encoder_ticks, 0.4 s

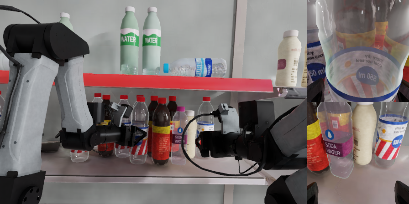R joints 6 53 4 36 -11 -2, 296 -170 125, 94 28 -22, 28 -96 0, 85. L joints -9 107 32 67 34 4, 409 69 116, 72 -68 -12, -68 -73 1, 76. Camera -252 -1 297, 99 1 -10, 2 -100 2
2111,2649,2094,2454,1928,2023,85,1942,3261,2409,2810,2432,2089,76

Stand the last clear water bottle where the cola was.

2113,2648,2100,2456,1932,2023,85,2003,3110,2287,2770,2432,2101,77
